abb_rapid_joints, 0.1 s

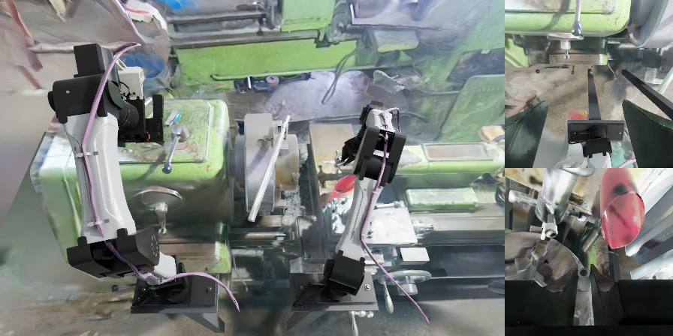R joints -20 155 126 -60 -3 44, 464 -345 138, 3 4 -100, -90 -43 -5, 14. L joints 12 84 111 -87 6 9, 272 255 538, 51 0 -86, 2 -100 1, 87. Camera -154 -3 1089, 53 1 -85, -1 -100 -2
T_ROB_R: MoveAbsJ [-20.1,155.4,126.2,-59.8,-2.6,44.2], vmax, fine, tool0;
T_ROB_R: g_MoveTo 14.0;
T_ROB_L: MoveAbsJ [12.0,84.1,111.4,-87.2,6.0,8.7], vmax, fine, tool0;
T_ROB_L: g_MoveTo 87.0;

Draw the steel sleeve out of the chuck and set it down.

T_ROB_R: MoveAbsJ [-23.9,157.7,130.9,-63.7,-0.4,30.2], vmax, fine, tool0;
T_ROB_R: g_MoveTo 0.0;
